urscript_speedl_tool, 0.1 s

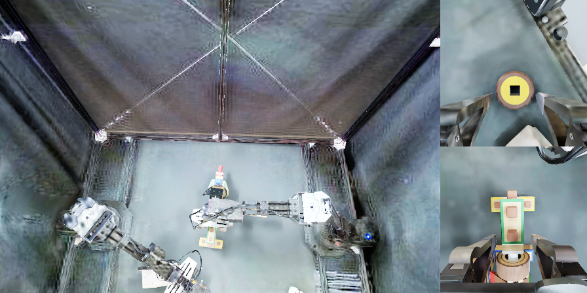R -10 1116 206, -1 100 -9, -99 0 15, 52. L -98 1224 11, 28 94 -18, -55 1 -83, 60. Camera 1246, 2 90 44, 100 -2 0

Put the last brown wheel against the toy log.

speedl(in_tool([0.002, 0.006, 0.013, 0.00, 0.00, 0.00]), a=5) # right
rq_move(40) # right
speedl(in_tool([0.000, -0.001, 0.018, 0.00, 0.00, 0.00]), a=5) # left
rq_move(0) # left
